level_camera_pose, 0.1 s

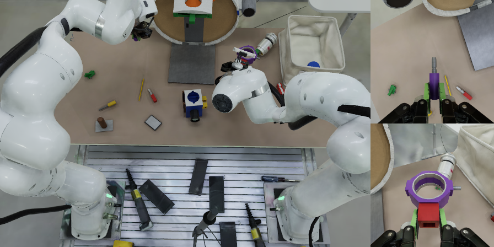R 215 1042 738, 34 50 80, 92 1 -39, 31. L -192 917 785, -3 95 32, 92 15 -37, 15. Camera 1165, -1 91 42, 100 1 0
R554760435534550580592501461031 L452729446497595532592515463015

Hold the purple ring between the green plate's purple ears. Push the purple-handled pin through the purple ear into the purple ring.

R549755432531549581593501464000 L453726446500595530589513456000
